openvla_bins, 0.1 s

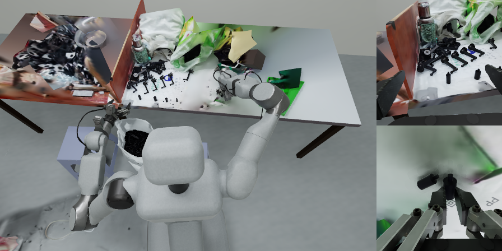R 224 -214 1390, 1 9 100, -94 34 -2, 16. L -380 -142 1179, 22 -72 66, 98 18 -12, 100. Camera 1136, -2 -48 -88

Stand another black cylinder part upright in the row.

127 125 120 129 129 131 0 128 128 128 128 128 128 255
